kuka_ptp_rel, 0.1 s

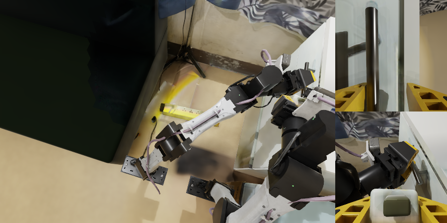R joints -12 77 123 -74 -2 -2, 296 -219 800, 87 -15 -46, -17 -99 1, 36. L joints -40 117 115 2 24 -91, 421 -290 724, 43 -90 0, 0 0 100, 38. Camera 23 61 1321, 27 8 -96, 29 -96 1

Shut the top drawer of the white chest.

R: GRIP(22.1)
L: PTP_REL {A1 0.03, A2 0.13, A3 0.24, A4 -0.48, A5 0.08, A6 0.08}
L: GRIP(2.7)
